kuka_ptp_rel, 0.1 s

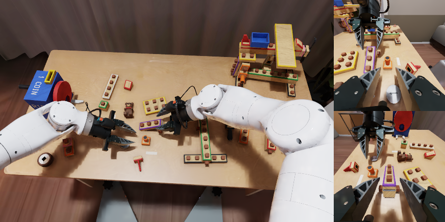R joints -1 -70 -52 -65 81 -17 37, 465 10 61, -1 75 -66, 100 2 1, 49. L joints 39 -37 -6 -75 -43 -13 -52, 401 103 50, 1 -84 -54, -100 0 -1, 35. Camera 105 -46 829, 47 3 -88, 7 -100 0

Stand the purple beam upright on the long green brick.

R: PTP_REL {A1 -0.01, A2 -0.04, A3 -0.02, A4 -0.01, A5 -0.08, A6 0.01, A7 0.00}
R: GRIP(49.9)
L: GRIP(35.6)
